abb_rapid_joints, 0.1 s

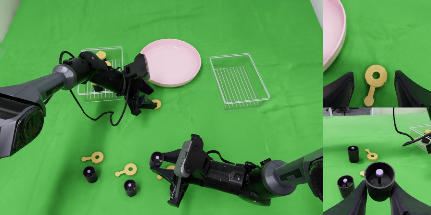R joints 29 114 -33 -45 -60 4, 274 1 91, 31 89 -34, 95 -30 8, 27. L joints -12 144 -109 -54 51 95, 502 34 36, 17 -69 -70, -97 -23 -1, 49. Camera 9 -25 688, 57 4 -82, 6 -100 0
T_ROB_R: MoveAbsJ [29.1,114.1,-33.1,-45.5,-60.3,4.0], vmax, fine, tool0;
T_ROB_R: g_MoveTo 27.0;
T_ROB_L: MoveAbsJ [-12.4,143.7,-108.8,-54.4,51.0,94.8], vmax, fine, tool0;
T_ROB_L: g_MoveTo 48.8;

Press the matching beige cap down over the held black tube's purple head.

T_ROB_R: MoveAbsJ [29.1,113.2,-33.4,-46.5,-58.3,5.7], vmax, fine, tool0;
T_ROB_R: g_MoveTo 13.2;
T_ROB_L: MoveAbsJ [-13.5,146.0,-110.0,-54.4,50.3,94.8], vmax, fine, tool0;
T_ROB_L: g_MoveTo 49.9;
